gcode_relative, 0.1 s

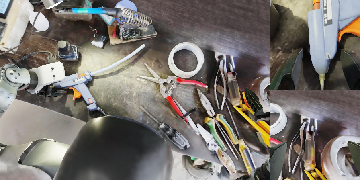R 306 -265 128, 71 36 -61, 41 -91 -5, 82. L 160 262 15, 25 -38 -89, -83 -56 0, 51. Camera 110 8 653, 16 6 -98, 34 -94 0

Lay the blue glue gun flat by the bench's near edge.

T2 G91 G1 X-2.4 Y3.7 Z16.3 A0.1 B0.2 C0.0 S51.7
